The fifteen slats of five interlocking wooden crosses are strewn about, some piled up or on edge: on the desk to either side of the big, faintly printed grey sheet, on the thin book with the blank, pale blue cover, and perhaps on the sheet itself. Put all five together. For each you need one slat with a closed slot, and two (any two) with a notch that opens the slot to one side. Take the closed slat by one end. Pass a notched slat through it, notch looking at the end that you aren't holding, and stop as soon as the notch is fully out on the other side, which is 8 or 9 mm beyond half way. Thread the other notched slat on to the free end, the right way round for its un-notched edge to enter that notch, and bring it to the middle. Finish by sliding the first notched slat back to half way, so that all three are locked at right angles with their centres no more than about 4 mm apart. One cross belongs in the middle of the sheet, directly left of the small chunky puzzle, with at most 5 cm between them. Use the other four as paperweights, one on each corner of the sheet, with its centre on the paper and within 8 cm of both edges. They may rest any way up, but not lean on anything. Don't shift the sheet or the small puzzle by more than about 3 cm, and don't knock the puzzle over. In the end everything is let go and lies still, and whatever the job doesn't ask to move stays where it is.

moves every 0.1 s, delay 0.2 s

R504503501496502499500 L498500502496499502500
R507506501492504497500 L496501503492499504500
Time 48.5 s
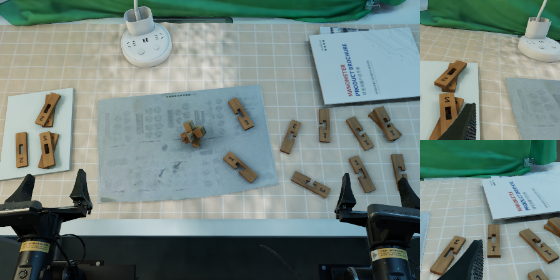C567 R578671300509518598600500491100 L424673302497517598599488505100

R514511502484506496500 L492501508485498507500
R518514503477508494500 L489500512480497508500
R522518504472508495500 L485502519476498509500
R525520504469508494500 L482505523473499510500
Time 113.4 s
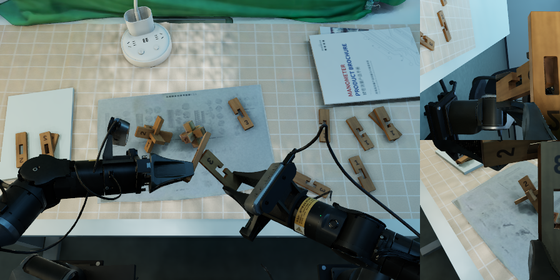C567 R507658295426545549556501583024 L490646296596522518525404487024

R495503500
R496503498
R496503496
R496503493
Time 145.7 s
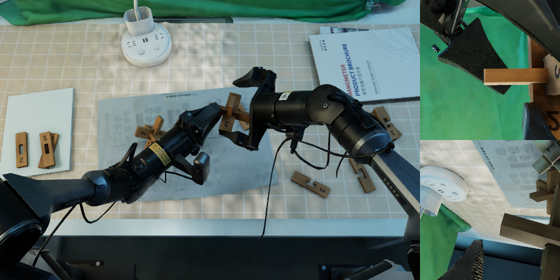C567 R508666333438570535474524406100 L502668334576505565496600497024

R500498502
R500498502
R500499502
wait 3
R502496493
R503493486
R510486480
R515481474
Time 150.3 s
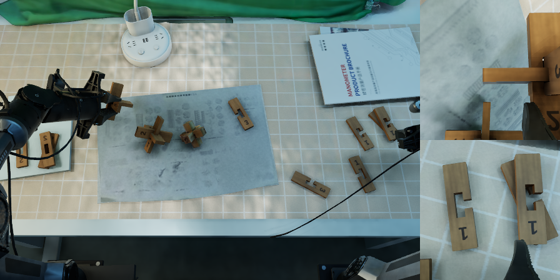C567 R615701336487585552596498527045 L445689349540580545532442575024

R487507497498497502500 L497505502
R487506496498497503500 L497503502
R487506495498497503500 L497504501
R486506495498497503500 L497504501
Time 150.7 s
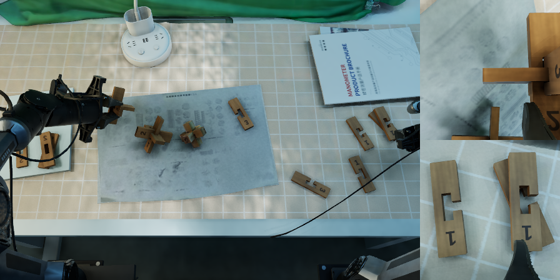C567 R615702337488584552596497527045 L445691349541580545531442575024

R489504496498497502500 L498503501
R492502498 L499502500
R496501499 L499501500
R497500498
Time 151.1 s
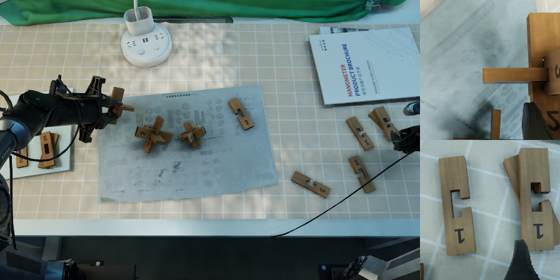C567 R613703337486585551596498529045 L444692349541580545531442575025

R498500498
hold
hold
hold
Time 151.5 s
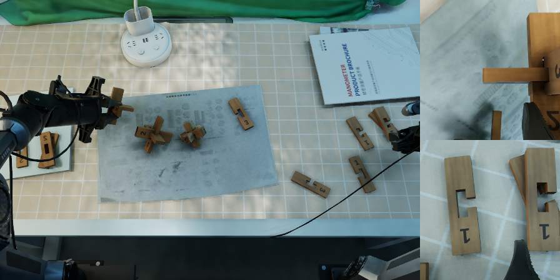C567 R612704336485585551596499529045 L444692349541580545531442575025

hold
L500502500
L500505500
L500505500
L500506500
L500506500
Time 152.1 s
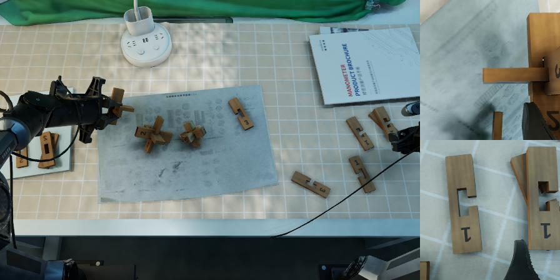C567 R612704336485585550596499530045 L444693349541580545531442575025

L500507500
L500507500
L500507500
L500507500
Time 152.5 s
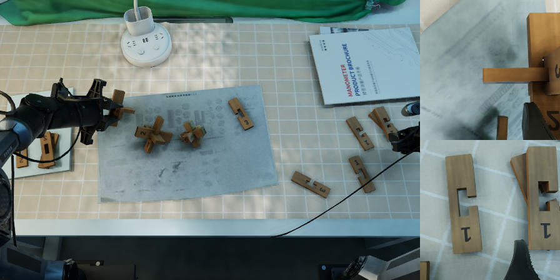C567 R612704336485585550596499530045 L444695349541580545531442576025

L500507500
L500507500
L500507500
L500507499
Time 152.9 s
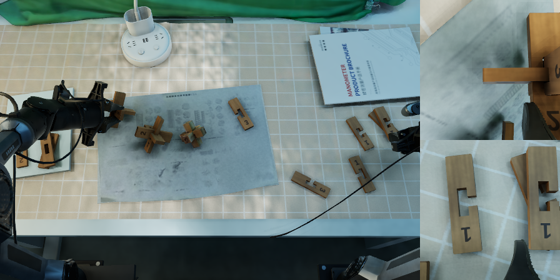C567 R612704336485585550596499530045 L444698349541580545531442575025

L500507499
L500509499
L500510498
L500512497
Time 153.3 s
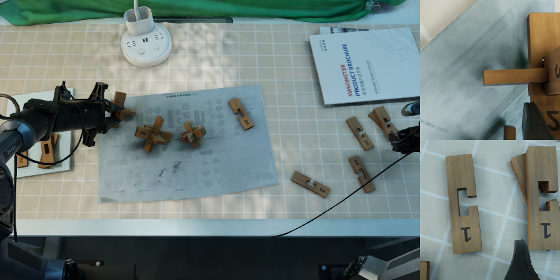C567 R612704336485585550596499530045 L444698350541579546531441574025

L500500500500500500490
L500500500
hold
hold
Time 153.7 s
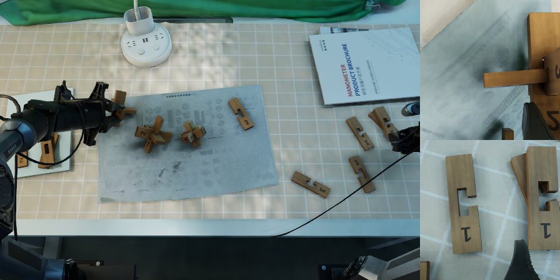C567 R612704336485585550596499530045 L444698350541578547531440573025

L499501499500500500520
L499501500500500500520
L499501499500500500516
hold
hold
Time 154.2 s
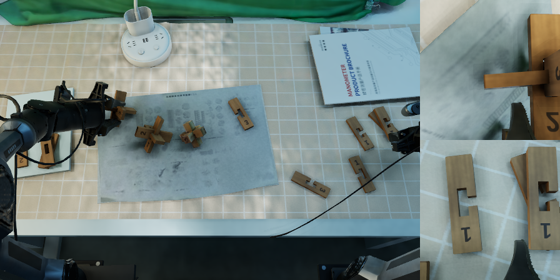C567 R612704336485585550596499530045 L444699350541578547531440574043

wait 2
L499492496
L497484491
L495471484
L495461479
L491466476500504504500
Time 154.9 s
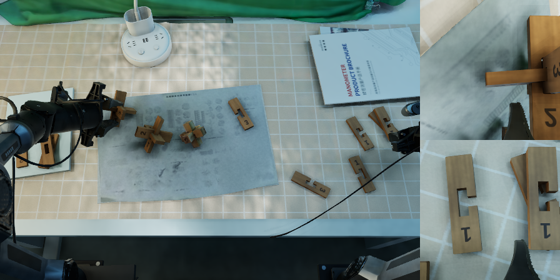C567 R612704336485585550595499530045 L442695349540578548530439574043

L487475474500507508500
L477489472501512517500
L469499469502516524500
L461507465502520531500
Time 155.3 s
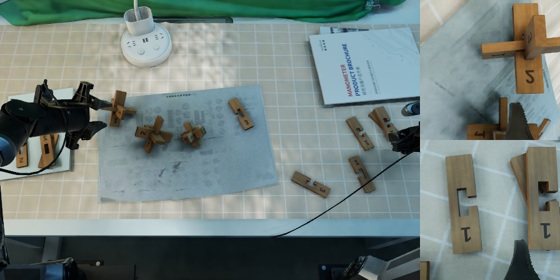C567 R612704336485585550595499530045 L438686341537580547538441571043

L455510463502523535500
L452509462501525537500
L450508463499526537500
L452506467498525535500
